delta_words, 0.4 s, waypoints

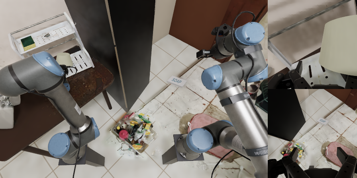R 369 634 544, -2 89 45, 100 1 2, 87. L -629 972 764, -50 26 83, 83 43 36, 79. Camera 1048, -2 87 49, 100 2 0

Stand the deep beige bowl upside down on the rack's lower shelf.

L right 10 down 15 near 13 tipnear 8 cw 5 tipright 6 close 1
